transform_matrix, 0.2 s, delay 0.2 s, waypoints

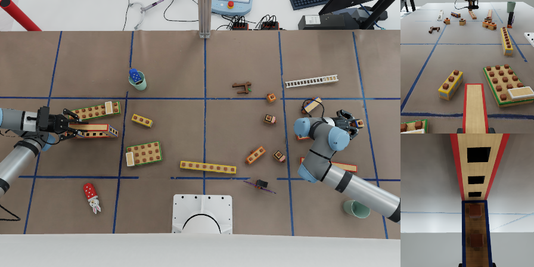R 433 -680 100, 16 -93 -33, 99 16 2, 32. L 409 513 137, 3 -81 -58, -100 -2 -2, 32. Camera 143 -10 1103, 24 2 -97, 1 -100 -2
right matrix: -0.036 0.987 0.156 0.433 0.332 0.159 -0.930 -0.680 -0.943 0.018 -0.333 0.100; gripper: 0.032
left matrix: -0.004 -1.000 0.031 0.409 -0.579 -0.023 -0.815 0.513 0.815 -0.021 -0.579 0.137; gripper: 0.032

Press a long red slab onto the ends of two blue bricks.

right matrix: -0.039 0.988 0.148 0.433 0.333 0.152 -0.931 -0.680 -0.942 0.013 -0.335 0.100; gripper: 0.039
left matrix: 0.005 -1.000 0.026 0.409 -0.583 -0.024 -0.812 0.513 0.812 -0.011 -0.583 0.138; gripper: 0.000
